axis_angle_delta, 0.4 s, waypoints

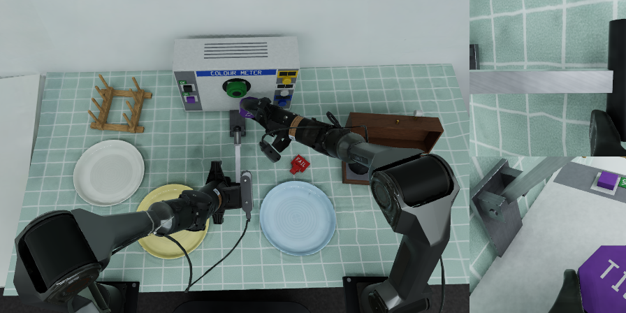R 435 -29 112, 56 75 -35, 1 42 91, 50. L 262 33 41, 49 -23 -84, -87 0 -50, 18. Camera 3 -5 858, 38 2 -92, 0 -100 -2

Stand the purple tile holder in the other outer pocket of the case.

right position: 0.0 0.0 1.0; rotation: 0.29 -0.90 0.33 1.7; gripper: 0.8
left position: -0.3 -0.2 -0.6; rotation: -0.43 0.90 -0.03 1.2; gripper: 0.0
